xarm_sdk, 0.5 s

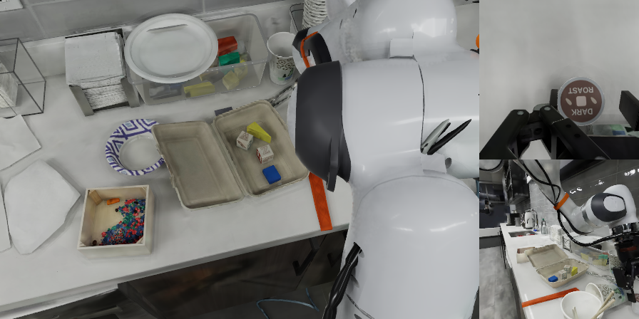R 520 -434 55, -14 -35 -92, -95 30 3, 66. Camera 86 132 802, 45 -22 -86, -45 -89 0
arm.set_servo_cartesian([520.2, -434.2, 55.1, 178.1, -22.3, -106.6])
arm.set_gripper_position(637)

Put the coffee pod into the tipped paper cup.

arm.set_servo_cartesian([525.1, -438.9, 51.0, 180.0, -23.1, -107.9])
arm.set_gripper_position(256)
